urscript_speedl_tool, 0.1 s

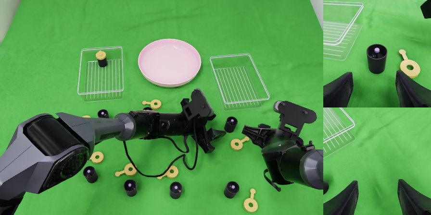R 287 608 342, 33 69 64, 89 0 -46, 49. L 150 649 401, 84 46 30, 34 0 -94, 52. Camera 688, 0 82 57, 100 0 0

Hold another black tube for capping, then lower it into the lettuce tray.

speedl(in_tool([0.000, 0.000, 0.000, 0.00, 0.00, 0.00]), a=5) # right
rq_move(130) # right
speedl(in_tool([0.000, 0.000, 0.000, 0.00, 0.00, 0.00]), a=5) # left
rq_move(120) # left
